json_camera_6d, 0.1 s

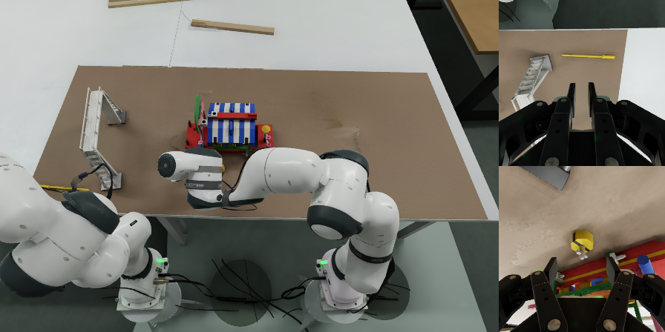R -140 3 1169, 27 1 96, -84 -49 24, 64. L -717 -53 829, -2 46 89, -100 -3 0, 17. Camera 1126, 2 -46 -89
{"right": {"position": [-0.140, 0.003, 1.169], "rotation": [-0.477, 0.870, 0.125, -0.837, -0.493, 0.237], "gripper": 0.064}, "left": {"position": [-0.717, -0.053, 0.829], "rotation": [-0.029, 0.889, -0.456, -0.999, -0.033, -0.001], "gripper": 0.017}}

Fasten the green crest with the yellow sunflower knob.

{"right": {"position": [-0.144, 0.009, 1.174], "rotation": [-0.491, 0.865, 0.102, -0.832, -0.500, 0.241], "gripper": 0.064}, "left": {"position": [-0.717, -0.053, 0.829], "rotation": [-0.029, 0.889, -0.456, -0.999, -0.033, -0.002], "gripper": 0.017}}
